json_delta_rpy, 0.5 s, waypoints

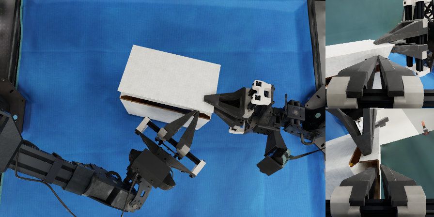R 7 -86 219, 21 98 0, 27 -6 96, 3. L -22 -51 211, 78 -61 8, -62 -79 1, 0. Camera -129 24 789, 20 -2 -98, 1 -100 2

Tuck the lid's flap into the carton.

{"right": {"position": {"x": 0.2, "y": -0.3, "z": -8.0}, "rotation": {"roll": -1.0, "pitch": -4.1, "yaw": -0.6}, "grip": 0.00}, "left": {"position": {"x": -2.0, "y": 0.6, "z": -4.4}, "rotation": {"roll": -0.1, "pitch": -0.1, "yaw": -0.1}}}
